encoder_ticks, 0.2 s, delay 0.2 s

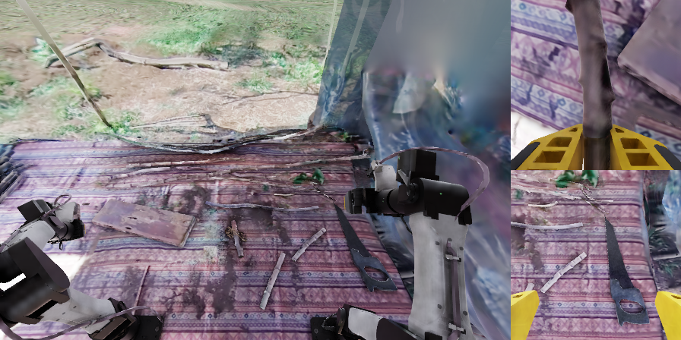R joints -14 76 96 -82 -7 -12, 274 -376 308, 49 1 -87, 1 -100 0, 94. L joints 45 95 59 -24 2 26, 285 609 78, 38 34 -86, 36 -91 -20, 16. Camera -50 -60 838, 64 1 -77, 1 -100 0
1892,2908,3144,1112,1971,1913,94,2558,3125,2723,1772,2076,2342,16

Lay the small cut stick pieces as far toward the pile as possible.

1892,2908,3144,1112,1971,1913,94,2593,3399,3114,1710,2125,2551,0
